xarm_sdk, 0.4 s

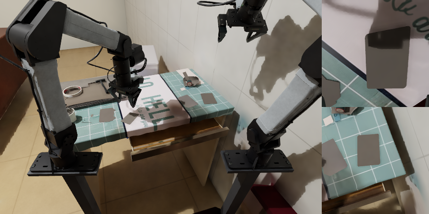R 275 -251 329, 50 1 -87, 1 -100 -1, 98. L 245 142 82, 2 1 -100, -47 -88 -2, 68. Camera -353 16 521, 79 -2 -62, -2 -100 1
right.set_servo_cartesian([274.9, -251.0, 328.9, -179.3, -30.1, 0.0])
right.set_gripper_position(850)
left.set_servo_cartesian([244.8, 142.4, 81.7, -178.9, -0.7, -28.0])
left.set_gripper_position(587)

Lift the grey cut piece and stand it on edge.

left.set_servo_cartesian([241.0, 137.0, 77.1, -179.5, 0.7, -28.0])
left.set_gripper_position(580)
